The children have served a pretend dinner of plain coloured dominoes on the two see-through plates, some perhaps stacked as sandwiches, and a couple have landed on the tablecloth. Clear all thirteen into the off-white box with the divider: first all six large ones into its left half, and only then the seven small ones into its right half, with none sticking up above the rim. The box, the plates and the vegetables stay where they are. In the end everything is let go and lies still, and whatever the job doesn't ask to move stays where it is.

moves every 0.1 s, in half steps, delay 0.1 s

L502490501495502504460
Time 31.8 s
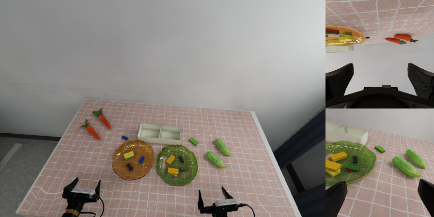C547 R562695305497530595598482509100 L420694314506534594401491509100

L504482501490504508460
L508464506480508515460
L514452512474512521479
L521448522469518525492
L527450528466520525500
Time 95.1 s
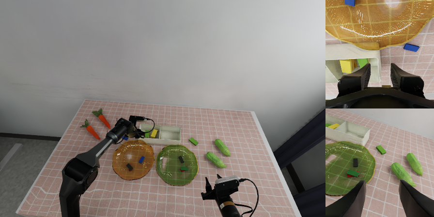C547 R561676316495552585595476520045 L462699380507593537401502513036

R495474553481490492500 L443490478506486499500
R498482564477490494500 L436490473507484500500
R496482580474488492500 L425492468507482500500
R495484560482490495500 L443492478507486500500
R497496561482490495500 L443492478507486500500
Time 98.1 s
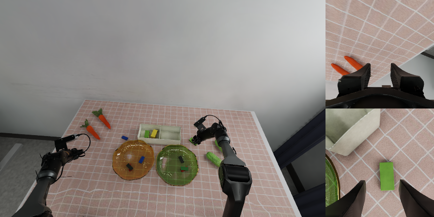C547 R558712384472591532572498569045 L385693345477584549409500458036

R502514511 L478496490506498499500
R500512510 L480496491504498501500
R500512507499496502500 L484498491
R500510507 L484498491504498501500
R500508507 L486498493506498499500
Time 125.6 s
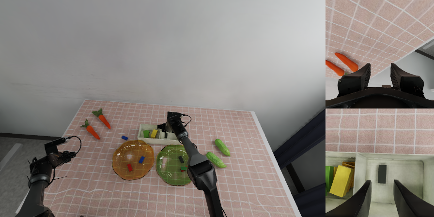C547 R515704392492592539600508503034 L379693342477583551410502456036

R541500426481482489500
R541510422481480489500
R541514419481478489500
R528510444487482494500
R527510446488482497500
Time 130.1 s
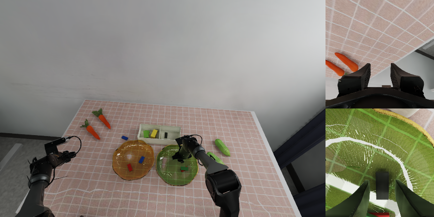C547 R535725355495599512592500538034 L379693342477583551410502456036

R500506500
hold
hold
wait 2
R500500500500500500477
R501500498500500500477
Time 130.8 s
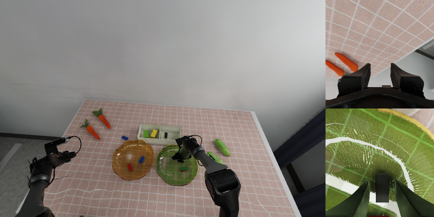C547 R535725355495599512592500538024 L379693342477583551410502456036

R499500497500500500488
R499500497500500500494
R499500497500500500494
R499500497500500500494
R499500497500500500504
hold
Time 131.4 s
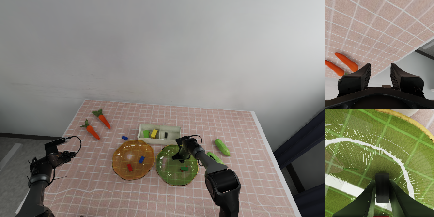C547 R535725356495599513592500538017 L379693342477583551410502456036

hold
hold
R501482498500500500490
R499464497
R500432500502508501490
R498404506504514501490
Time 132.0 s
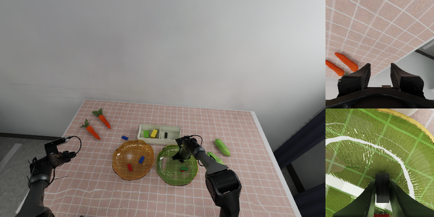C547 R536723354495599511592500538017 L379693342477583551410502456036

R488392535511520502490
R482394558512522503490
R478416575515522503490
R476440581515522503490
R476460581512522503490
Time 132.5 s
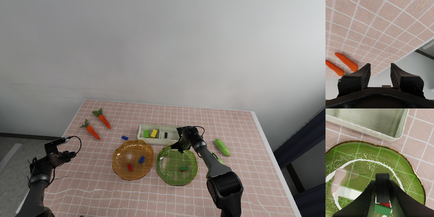C547 R532705367494598520598501522017 L379693342477583551410502456036

R484476555507514500490
R485480558509514501490
R481480570512516503490
R477476583517520504490
R484480559513514502490
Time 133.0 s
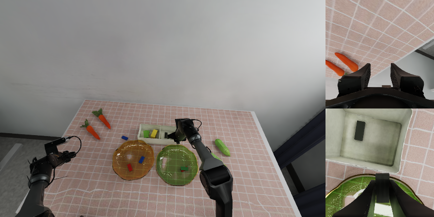C547 R528703379494596527599503511017 L379693342477583551410502456036

R484484559514514505490
R480488569515516506490
R479490577517516507490
R482508565514516505490
R485526553509514504490
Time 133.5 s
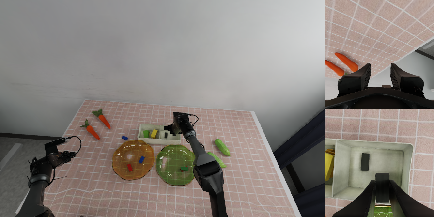C547 R523704392494593535600506501017 L379693342477583551410502456036

R492544533502512501490
R494550523498510499490
R497544515499508497490
R497530512501506498490
R497520512
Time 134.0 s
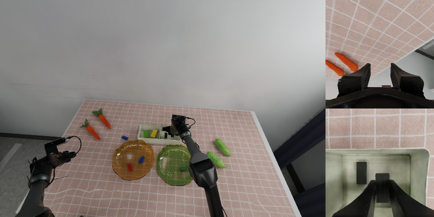C547 R523716395497595531600506494017 L379693342477583551410502456036

R497516512501502498490
R498516511
R499514509
R500508507501500498490
R499504509
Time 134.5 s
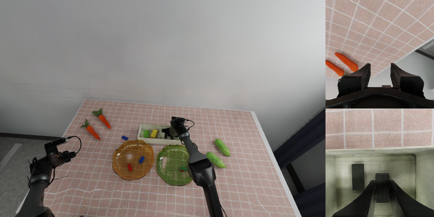C547 R522721395497595530600505493017 L379693342477583551410502456036

R499508509501500498490
R499504509
R498496511504500498505
R499490509
R499486509
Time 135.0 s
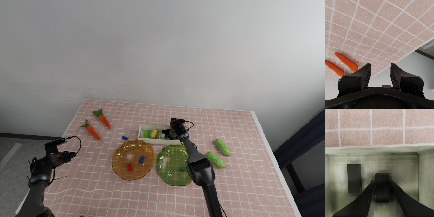C547 R522724395498596528600505493017 L379693342477583551410502456036

R499488509
R499488509
R499486509
R500488507
R501492503501500498514
R500498500500500500507
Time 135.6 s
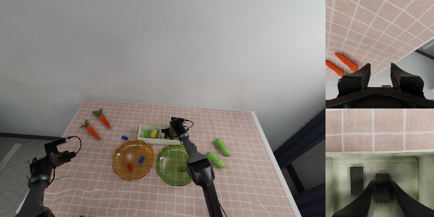C547 R522723396498595530600504494024 L379693342477583551410502456036

hold
hold
hold
hold
hold
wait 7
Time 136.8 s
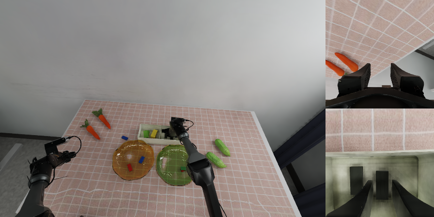C547 R522723396498595530600504494025 L379693342477583551410502456036

R500480500502500501500
R502462501506500502500
R500428500511498502500
R498398499514496505500
R486396488512494503500
R475408476508490503500
R453438458502486501500
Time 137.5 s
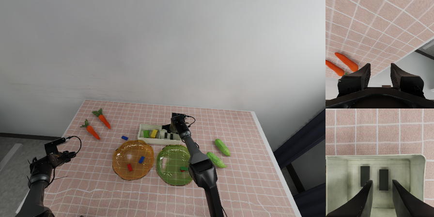C547 R521708396496593537600506495025 L379693342477583551410502456036

R438464445498484499500
R436480442497486498500
R434492440494486498500
R436496444494486498500
R438498445495486497500
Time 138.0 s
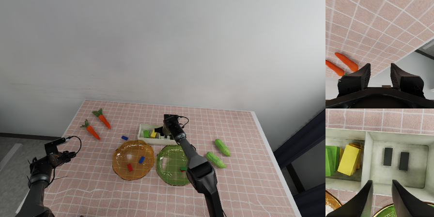C547 R506704383492594533600506508025 L379693342477583551410502456036

R459498460497490498500
R458500459497490498511
R451502454497488498511
R443502449497486498506
R457498463498488499500
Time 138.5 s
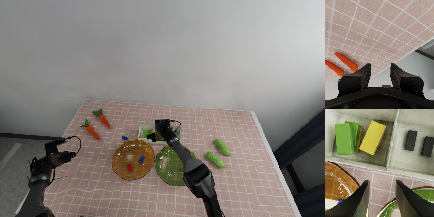C547 R497706375491595528599505515035 L379693342477583551410502456036

R454498461498488499500
R448498455498486499500
R441502448498486499500
R457498461498490499500
R452498460498488499500
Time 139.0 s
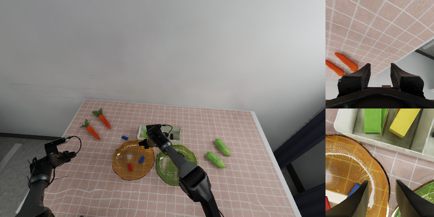C547 R485708364489596525597504526035 L379693342477583551410502456036

R448500455500486500500
R443504449498486499500
R458504462498490499500
R452504460497490501500
R446508456497488501500
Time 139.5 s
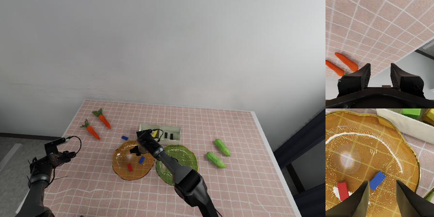C547 R476709356488596523594504533035 L379693342477583551410502456036

R440512449497488501500
R456510462498490499500
R456512462498492499500
R458514466497492501500
R461516468497494501500
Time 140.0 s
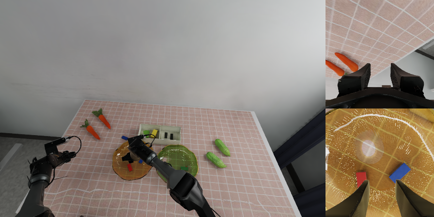C547 R467712348487597521592504540035 L379693342477583551410502456036

R465514473498494499500
R468510476
R477506484500496500500
R486508488
R490510493498498499500
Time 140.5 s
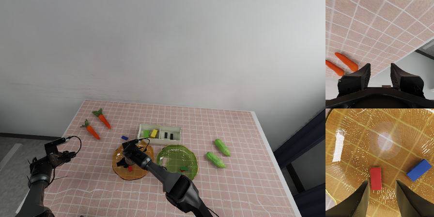C547 R461715343486597519590504543035 L379693342477583551410502456036

R491512496
R489516495497498498500
R487514494
R488512492
R493508493498498499500
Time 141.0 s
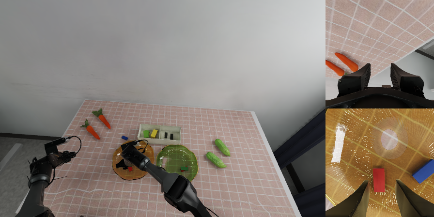C547 R460718342487598518590503544035 L379693342477583551410502456036

R493502495
R496500499
hold
R497498498
hold
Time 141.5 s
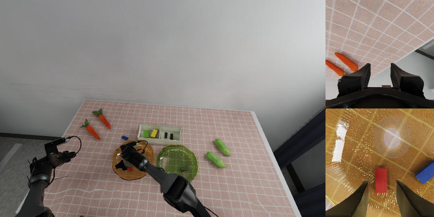C547 R459719342487598518590503544035 L379693342477583551410502456036

hold
hold
hold
hold
hold
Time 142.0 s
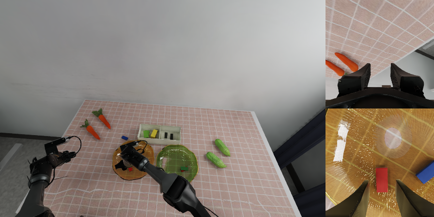C547 R459719342487598517590504544035 L379693342477583551410502456036

R500510500498498499500
R500520500498498496500
R500524500
R500518500499496497500
R500514500
R499514502
R499518502
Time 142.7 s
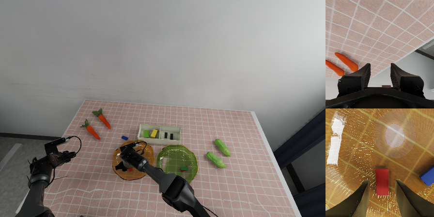C547 R459722341489598516589503545035 L379693342477583551410502456036

R499524502
R500522500
R502514501
R501508503
R501506503
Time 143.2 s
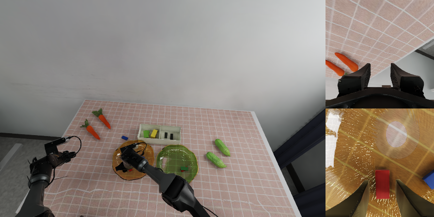C547 R459724341489598516589503545035 L379693342477583551410502456036

R501504503
R501504503
R501504503
R501504503500498500477
R502504501500500500477
R502502501500500500488
R500502500500500500495
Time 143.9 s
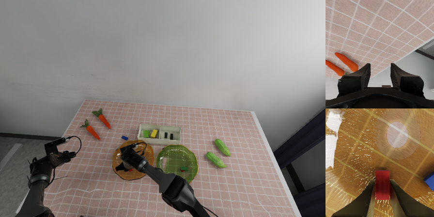C547 R459725341489598516589503546018 L379693342477583551410502456036

R500502500500500500495
R500502500500500500495
R500502500500500500505
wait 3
R500482500502500501490
R500464500502500504490
R510438507505504506490
R517412514509508508490
R534410528509512508490
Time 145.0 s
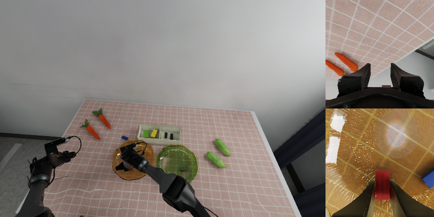C547 R459720341486597518589504546018 L379693342477583551410502456036

R553422543507516505490
R565440550504516501490
R572456554504516498490
R575466556504516498490
R577468558504516498490
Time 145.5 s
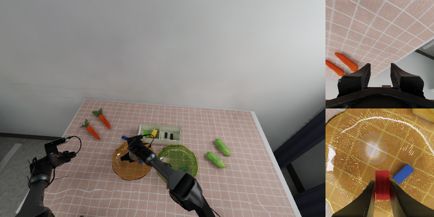C547 R470709352486596523593505536018 L379693342477583551410502456036

R555474540503512499490
R554474542506512499490
R560474546506512499490
R569472555506514499490
R553474546504512501490
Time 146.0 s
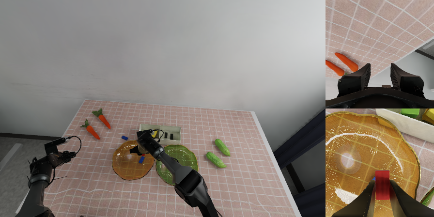C547 R480708360488596524596505528018 L379693342477583551410502456036

R555474547506512502490
R557470551509512501490
R563468557509514501490
R552470545507512500490
R552468548509512501490
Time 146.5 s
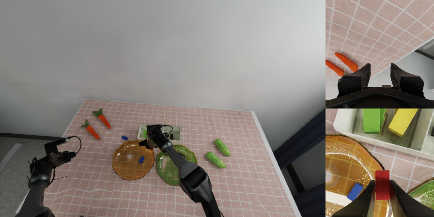C547 R492707369491596527598504519018 L379693342477583551410502456036

R556468553509512501490
R566468560511514502490
R552472548508512503490
R552478548508512503490
R556476553509512501490
